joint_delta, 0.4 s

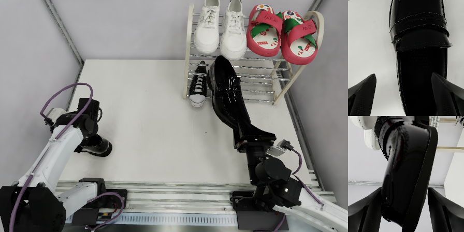R joints 60 12 11 7 60 86, 211 -199 258, 100 0 6, 6 1 -100, 49. L joints -2 64 46 -57 -45 -67, 202 399 132, 20 69 -70, 95 -30 -2, 62. Camera -119 15 861, 51 1 -86, 2 -100 -1

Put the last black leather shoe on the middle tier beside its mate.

R448521510512481494458 L556512497505574521493
